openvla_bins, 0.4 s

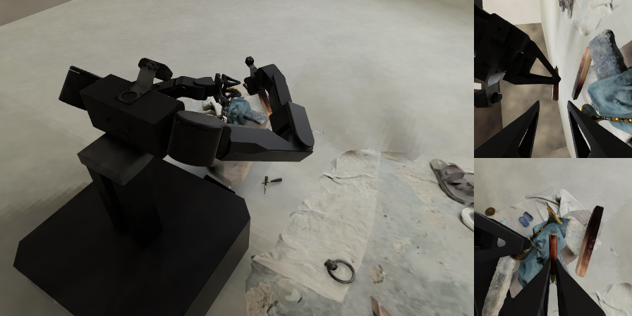R 55 -279 1340, -34 17 93, 85 -36 38, 8. L -2 -291 1331, 90 -14 42, -23 67 71, 44. Camera 1190, 1 -71 -70

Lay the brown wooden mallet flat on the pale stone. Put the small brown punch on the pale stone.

143 111 163 118 150 144 0 104 130 119 128 128 127 125
